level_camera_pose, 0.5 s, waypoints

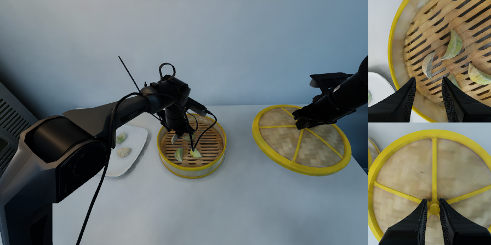R 329 355 318, -4 95 31, 99 1 10, 18. L -51 456 387, -8 97 21, 80 19 -57, 38. Camera 549, -3 73 69, 100 4 0
R582589329496595531599501510018 L487614347492597521580519443038

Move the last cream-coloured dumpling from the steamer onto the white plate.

R582589330496595531599501510000 L486629350488598514580518443042
